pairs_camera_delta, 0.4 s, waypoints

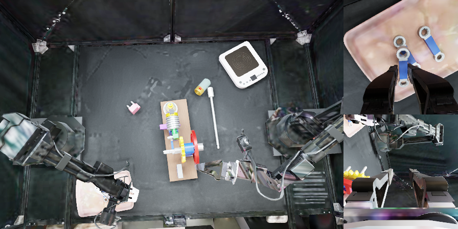R 80 154 750, -97 -14 21, -16 -33 -93, 27. L -206 289 982, -18 30 94, -95 -29 -9, 11. Camera 1053, 0 -23 -97

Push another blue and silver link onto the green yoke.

R: position x=+0 y=+0 z=-1 rotation rx=-0.2 ry=-0.3 rz=+0.1 grip=+1 | L: position x=-9 y=-1 z=-36 rotation rx=-9.7 ry=+11.0 rz=-6.6 grip=-11
